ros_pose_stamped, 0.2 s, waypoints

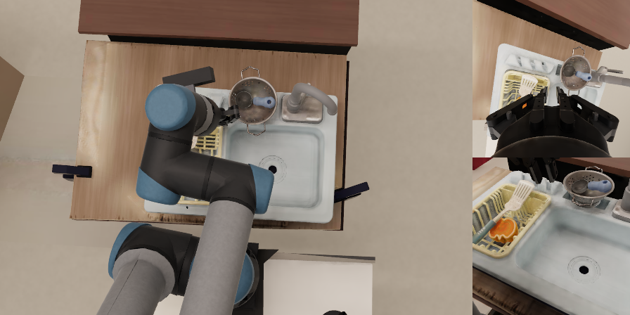R 298 31 156, 12 -24 -96, 22 -94 26, 21. Camera 17 -17 1539, 15 0 -99, 6 -100 1
pose: {position: {x: 0.2977, y: 0.0308, z: 0.1563}, orientation: {x: 0.984, y: 0.116, z: 0.048, w: 0.127}}
gripper: {position: 0.0210}

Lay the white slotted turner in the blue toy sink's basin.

pose: {position: {x: 0.2414, y: 0.0884, z: 0.1335}, orientation: {x: 0.995, y: -0.073, z: 0.069, w: 0.027}}
gripper: {position: 0.0211}
